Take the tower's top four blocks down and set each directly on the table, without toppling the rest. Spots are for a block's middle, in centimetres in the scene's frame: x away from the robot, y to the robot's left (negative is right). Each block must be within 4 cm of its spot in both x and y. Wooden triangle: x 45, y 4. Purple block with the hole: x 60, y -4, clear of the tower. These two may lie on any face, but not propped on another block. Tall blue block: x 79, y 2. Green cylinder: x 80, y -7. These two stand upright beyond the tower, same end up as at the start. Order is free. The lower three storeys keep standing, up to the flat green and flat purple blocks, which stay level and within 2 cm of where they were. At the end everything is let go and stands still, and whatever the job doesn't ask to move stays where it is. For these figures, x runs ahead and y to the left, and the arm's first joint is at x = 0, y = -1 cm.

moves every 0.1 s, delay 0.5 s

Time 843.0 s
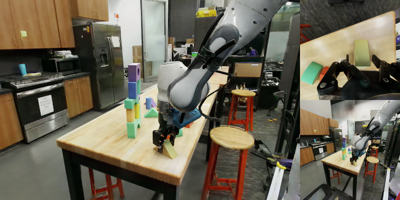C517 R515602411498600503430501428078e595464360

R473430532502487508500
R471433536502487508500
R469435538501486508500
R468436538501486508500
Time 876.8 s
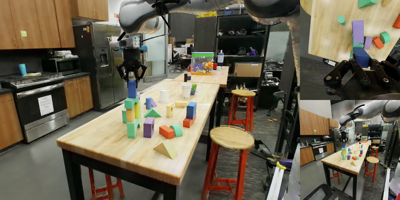C517 R479547451499600501599501487033e576475380

R461516521503498501490
R459520524504497501490
R463528523504497500490
R468536522503497500490
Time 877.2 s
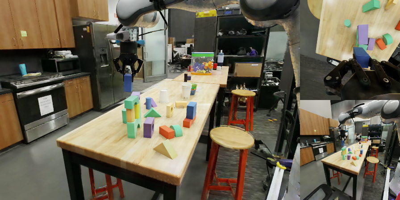C517 R472541455495600503599506488033e573478382

R472542520503497499490
R481531516503497498490
R486532513503497497490
R488534510502496497490
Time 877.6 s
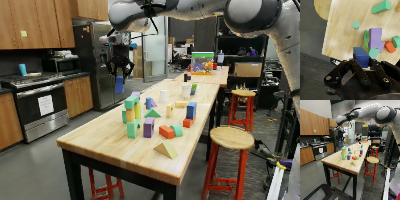C517 R462546459492600503599509490033e566485387

R489540510502496497490
R492532509502496497490
R492535509502496497490
R492537508502495496490
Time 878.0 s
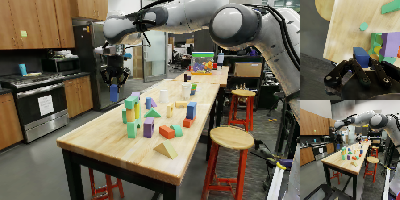C517 R456558463492600502599508490033e560493392

R491542508502495496490
R492533507503495497490
R493534507503495497490
R495532507502495497490
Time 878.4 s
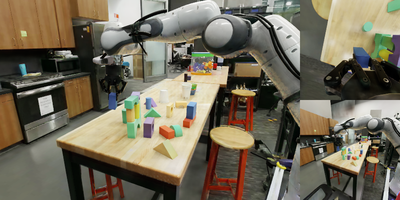C517 R453569464493600501599507490033e556499394

R497530506502495497490
R497528506502496497490
R497524506502496497490
R498520506503496497490
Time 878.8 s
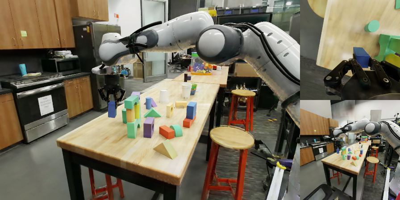C517 R451580464495600500599505491033e553505396

R498516505503496497490
R499513505503496497490
R499511504503496497490
R499511504503496497490
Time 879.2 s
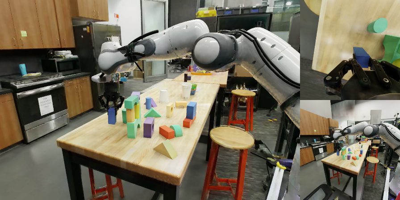C517 R451588465497600498600503491033e552510398

R500511504503496497490
R500510504503496497490
R501507504503496497490
R501504504503496498490
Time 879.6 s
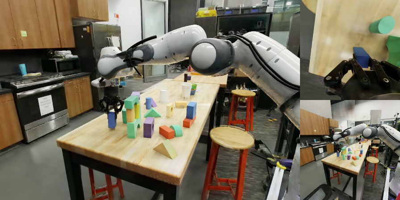C517 R451592465498600497600502491033e550513398

R501502504503496498490
R502501504503496498490
R502501504503496498490
R501501503503496498490
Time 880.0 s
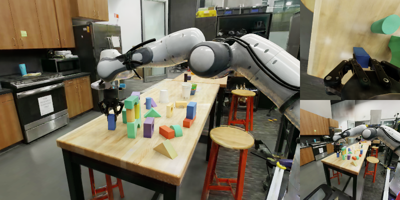C517 R450595465498600497600501491033e550515399

R500501502502497498490
hold
hold
R502501500
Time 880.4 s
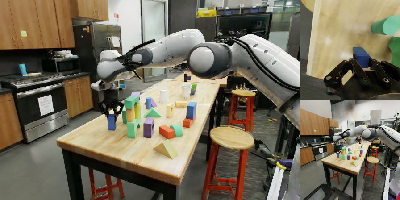C517 R450596465499600498600501493033e549515399

R503500500
R503500500
R503500500
R502500499
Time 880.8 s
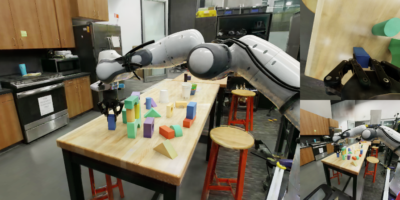C517 R450596466500600500600500495033e549516398

hold
hold
hold
R500500499500500500533
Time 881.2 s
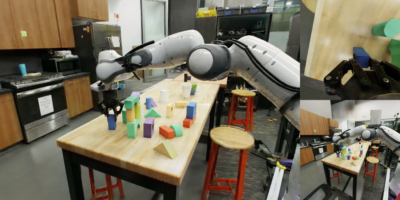C517 R450596466500600500600500495033e549516398

R500500499500500500533
R500500499500500500533
R500500499500500501526
R502489499500501501524
R504478498500501501516
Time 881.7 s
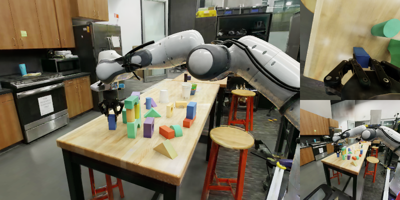C517 R450596466501600500600499495033e549517398

R504459497500501502515
R505442497501501502507
R503435498502500504513
R500435499502500505506
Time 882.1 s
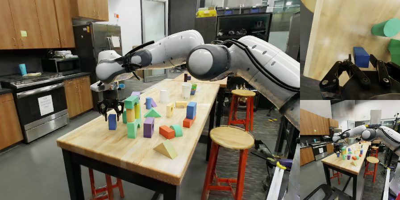C517 R450596466501600500600499495066e549516398

R500456497501500504505
R501476495
R501493495
R501500494
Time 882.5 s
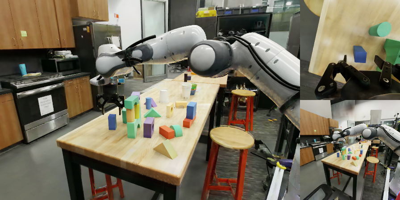C517 R450584467499600503600501495082e550512397

R501501494
R501501494
R501500495
R501499497
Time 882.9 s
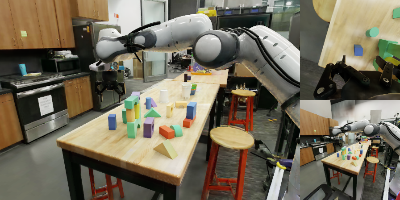C517 R450573468496600505600504495087e552507396

R502498498
R502497499
R501497499
R499498499
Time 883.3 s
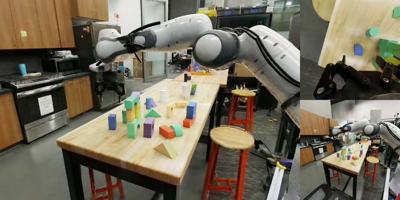C517 R450573467496600505600504496087e552507396

hold
hold
R498501501
R498501501
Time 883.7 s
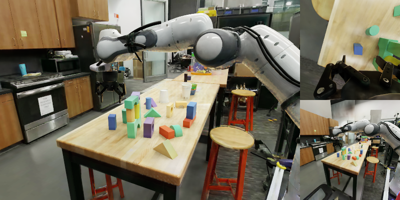C517 R450573466496600503600504495087e552506396

R499501501
hold
hold
hold
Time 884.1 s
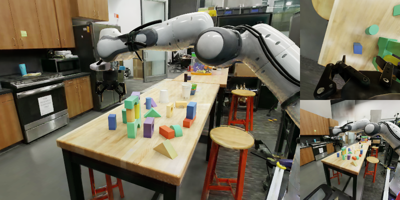C517 R450573466496600503600505495087e553506396

hold
hold
hold
hold
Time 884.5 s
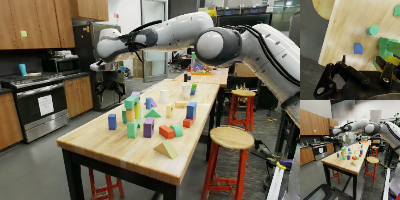C517 R450573466495600503600505495087e553506396

hold
hold
hold
hold
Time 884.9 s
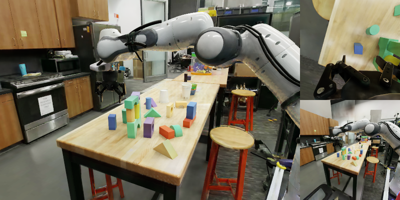C517 R450573466495600503600505495087e553506396

hold
hold
hold
